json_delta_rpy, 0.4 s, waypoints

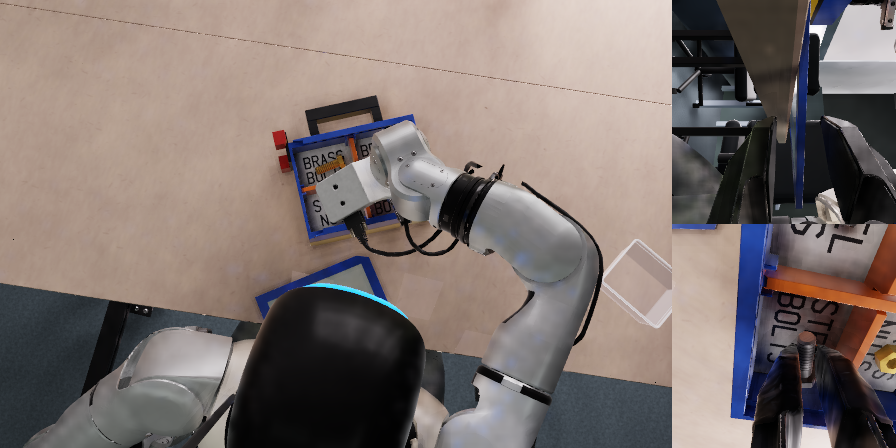R 269 -1 63, 1 -3 -100, 75 66 -1, 10. L 42 79 2, 79 -62 -1, 1 0 100, 25. Camera 56 7 920, 17 6 -98, 30 -95 0

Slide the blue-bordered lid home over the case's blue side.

{"right": {"position": {"x": -0.2, "y": 0.0, "z": 0.1}, "grip": 0.00}, "left": {"position": {"x": 1.2, "y": -1.1, "z": 1.2}, "rotation": {"roll": 0.0, "pitch": -0.1, "yaw": -0.1}, "grip": 0.00}}
